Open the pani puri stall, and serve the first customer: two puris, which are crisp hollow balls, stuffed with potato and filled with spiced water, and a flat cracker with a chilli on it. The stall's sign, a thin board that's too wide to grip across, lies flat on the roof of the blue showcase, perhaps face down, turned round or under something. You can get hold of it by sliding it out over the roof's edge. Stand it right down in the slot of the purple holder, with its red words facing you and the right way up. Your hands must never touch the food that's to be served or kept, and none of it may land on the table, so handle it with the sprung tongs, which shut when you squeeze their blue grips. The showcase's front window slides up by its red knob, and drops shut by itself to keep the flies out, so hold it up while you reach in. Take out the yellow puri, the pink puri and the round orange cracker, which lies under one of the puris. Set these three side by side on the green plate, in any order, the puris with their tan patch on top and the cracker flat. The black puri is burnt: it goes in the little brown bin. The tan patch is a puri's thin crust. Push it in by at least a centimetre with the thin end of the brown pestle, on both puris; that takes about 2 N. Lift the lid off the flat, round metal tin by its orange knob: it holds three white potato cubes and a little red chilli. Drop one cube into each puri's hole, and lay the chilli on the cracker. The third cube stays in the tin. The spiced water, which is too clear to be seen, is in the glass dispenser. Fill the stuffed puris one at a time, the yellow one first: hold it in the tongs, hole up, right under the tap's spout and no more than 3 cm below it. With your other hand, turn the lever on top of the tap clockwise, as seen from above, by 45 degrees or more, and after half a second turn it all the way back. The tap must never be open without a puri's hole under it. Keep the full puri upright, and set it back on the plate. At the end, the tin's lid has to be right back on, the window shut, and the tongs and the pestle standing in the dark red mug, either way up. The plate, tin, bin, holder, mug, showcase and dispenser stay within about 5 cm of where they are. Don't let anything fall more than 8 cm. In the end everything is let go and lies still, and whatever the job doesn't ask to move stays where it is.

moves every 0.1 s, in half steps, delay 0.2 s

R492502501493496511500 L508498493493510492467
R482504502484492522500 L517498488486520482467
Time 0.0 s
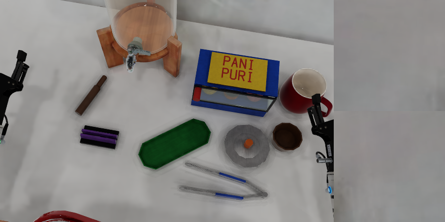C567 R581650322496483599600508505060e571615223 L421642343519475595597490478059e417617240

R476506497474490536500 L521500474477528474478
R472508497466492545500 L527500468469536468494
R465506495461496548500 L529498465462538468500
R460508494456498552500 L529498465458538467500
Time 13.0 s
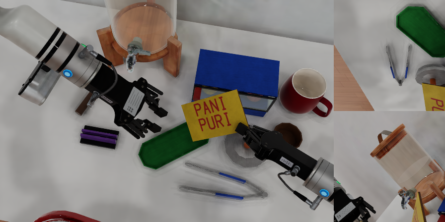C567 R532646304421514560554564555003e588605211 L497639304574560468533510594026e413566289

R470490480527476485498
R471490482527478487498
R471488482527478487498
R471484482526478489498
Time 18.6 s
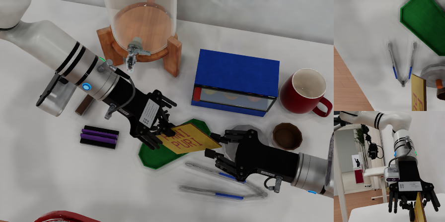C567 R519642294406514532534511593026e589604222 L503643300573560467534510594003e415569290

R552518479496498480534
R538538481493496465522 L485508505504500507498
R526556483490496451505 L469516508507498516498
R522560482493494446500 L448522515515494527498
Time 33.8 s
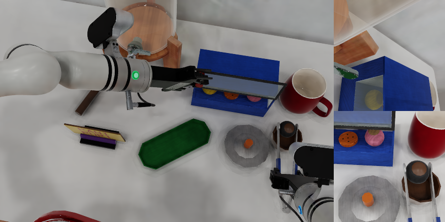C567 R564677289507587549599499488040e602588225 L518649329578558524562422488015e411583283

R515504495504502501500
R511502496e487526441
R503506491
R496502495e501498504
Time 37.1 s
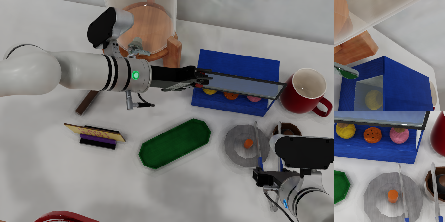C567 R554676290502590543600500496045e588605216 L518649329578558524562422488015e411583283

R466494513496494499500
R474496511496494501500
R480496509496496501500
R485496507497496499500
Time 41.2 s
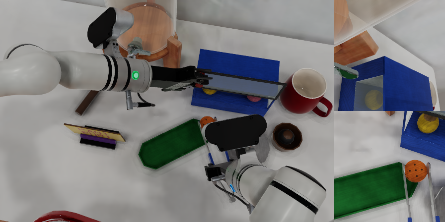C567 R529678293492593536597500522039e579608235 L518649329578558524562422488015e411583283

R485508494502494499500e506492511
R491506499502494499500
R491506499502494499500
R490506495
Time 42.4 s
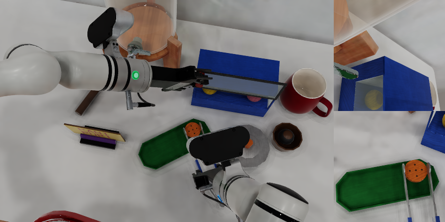C567 R523681291488592537596500529039e579608236 L518649329578558524562422488015e411583283

R506532498
R506532498
R500524500
R497512499
R497504499e502496508
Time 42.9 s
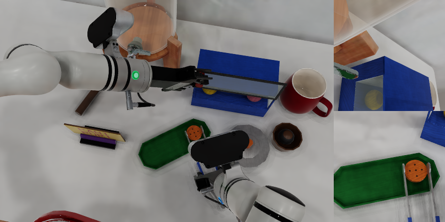C567 R524686291489592537596500529039e579608235 L518649329578558524562422488015e411583283

R497500499500500500514e503494510
hold
hold
R500500500500500500492
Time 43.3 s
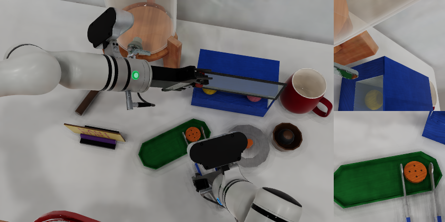C567 R523687291489592537596500529047e579608236 L518649329578558524562422488015e411583283

R500500500500500500491
R500500500500500500494
hold
hold
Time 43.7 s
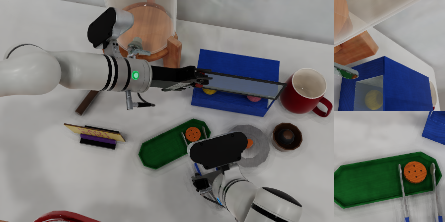C567 R523687291489592538596500529045e579608236 L518649329578558524562422488015e411583283

hold
R501480496
R502458493
R506452500500506500500
R514460504500512500500
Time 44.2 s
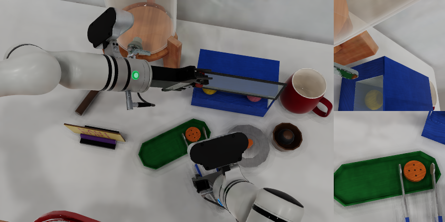C567 R523685290489592537596500529045e580607236 L518649329578558524562422488015e411583283

R520470508500524500500
R525478511498532501500
R523482512498532501500e487502513
R522484510500532500500e490498516
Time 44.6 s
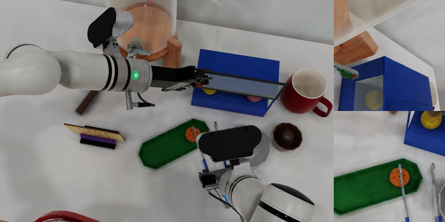C567 R527678291494593537599500516045e579607237 L518649329578558524562422488015e411583283

R513488506500518500500
R511490507500516500500
R515490506501522502500
R515492506500520500500
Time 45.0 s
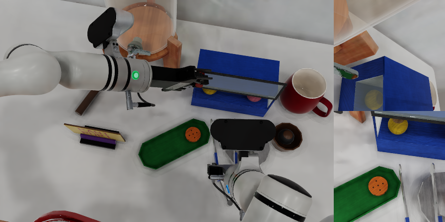C567 R532675292501593537600500497045e577607240 L518649329578558524562422488015e411583283

R513494506500520500500e496492520
R511494507500524500500e496490527
R515494506499520498500
R512496505498518501500
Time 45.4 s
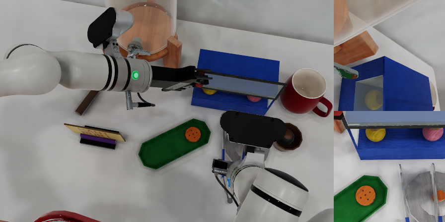C567 R535674293506593536598501481045e576607241 L518649329578558524562422488015e411583283

R508498504498518501500
R503498501500512500500e497494516
Re502492514
hold
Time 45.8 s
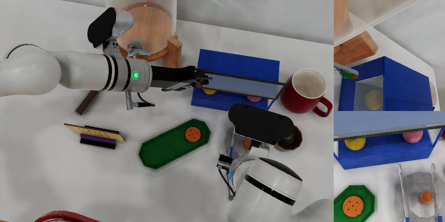C567 R537673293511593534595500468045e574607244 L518649329578558524562422488015e411583283

hold
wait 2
R508502525498500501500
R516506549496500501500
R525504557
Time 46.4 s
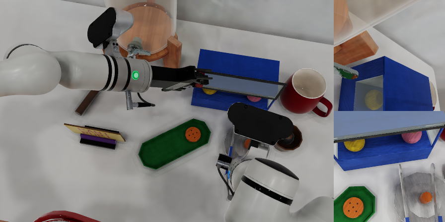C567 R537673294511594533595500468045e574606246 L518649329578558524562422488015e411583283

R521504552498500501500
R519502546
R518500543498502501500
R514502536
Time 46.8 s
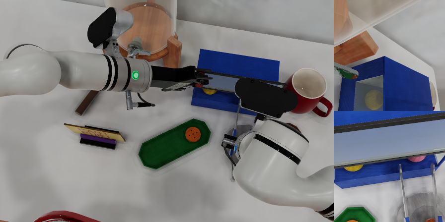C567 R540674305510594532595500469045e575603250 L518649329578558524562422488015e411583283

R512502532
R507500516500500500488
R504500507500500500488
R501500502498500501492
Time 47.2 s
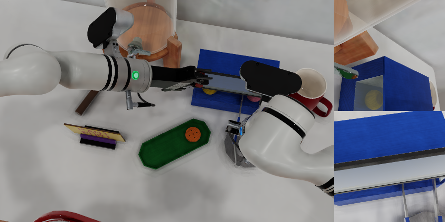C567 R543675311510594531595500468043e575600253 L518649329578558524562422488015e411583283

R501500502500500500495
R502500499500500500495
R502500499500500500495
R497492484500500500505
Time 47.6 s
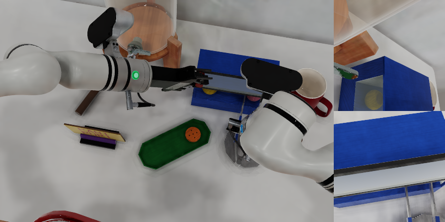C567 R543675312510595531595500468039e575600253 L518649329578558524562422488015e411583283

R490484470
R484488451
R482494439
R485498454
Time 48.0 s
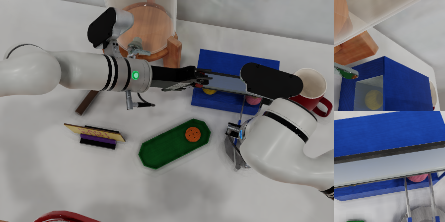C567 R542673308510595531595501468039e576601252 L518649329578558524562422488015e411583283

R479502467500490500500
R470504466502482499500
R459508465503472501500
R459510478503468501500
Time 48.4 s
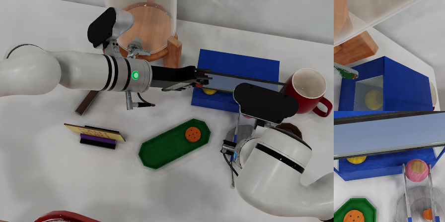C567 R538672299509594532596500472039e576603248 L518649329578558524562422488015e411583283

R458512482503466501500
R459512484504464501500
R460510481504464501500
R461510483504466501500
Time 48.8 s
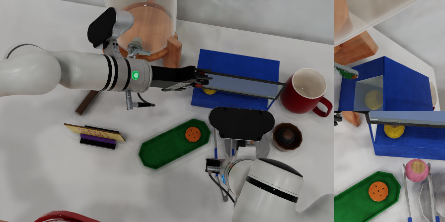C567 R529675293500594534600501496039e577604246 L518649329578558524562422488015e411583283

R461512483504466501500
R458512482504466501500
R458510482504466501500
R462508485504466501500
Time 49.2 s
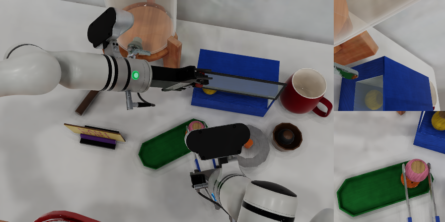C567 R520677289491593536598501522039e579603246 L518649329578558524562422488015e411583283

R477504493503478501500
R481506494502484499500
R480508492502482499500
R478506490503482501500e500490513
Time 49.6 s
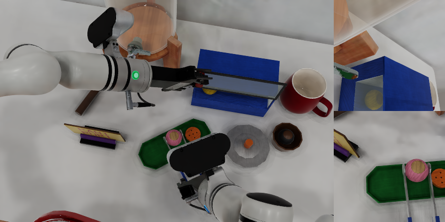C567 R514679287483592535591501541039e579602247 L518649329578558524562422488015e411583283

R485504494500488500500
R493502498500492500500
R491502497502492499500
R490504495502490499500
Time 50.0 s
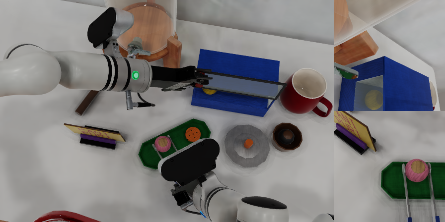C567 R510680285479592534586501550039e579601249 L518649329578558524562422488015e411583283

R485504494502488499500
R488504495500490500500
R493502498
hold
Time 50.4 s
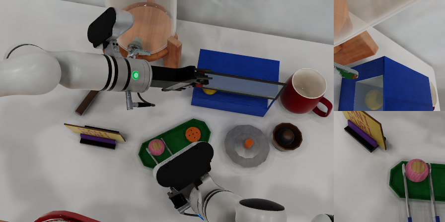C567 R508681284477592533583500556039e579600250 L518649329578558524562422488015e411583283

hold
hold
R499518498
R501534497
R501532496
